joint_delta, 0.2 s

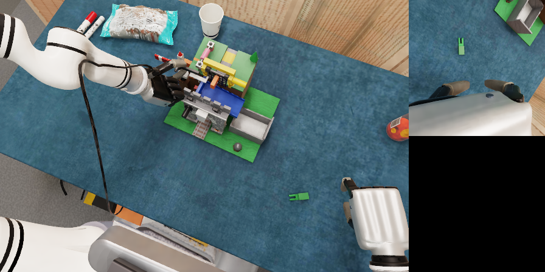R joints 28 -74 -32 -93 -86 108 -26, 291 -303 186, 32 20 -93, 79 48 38, 23, tips -4 74 124, -2 122 131, -9 86 77, -27 86 72, -46 90 69. L joints -63 -64 -20 -101 -64 22 -38, 454 142 172, 87 -49 -2, -1 2 -100, 15, tips -1 76 133, 0 116 139, 10 86 85, 28 87 81, 46 93 78. Camera 132 -46 767, 28 11 -95, 39 -92 0

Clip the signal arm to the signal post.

R502499500499502496501507t500500500i500500500m500500500 L524508489475534507480507t500500500i500500500l500500500
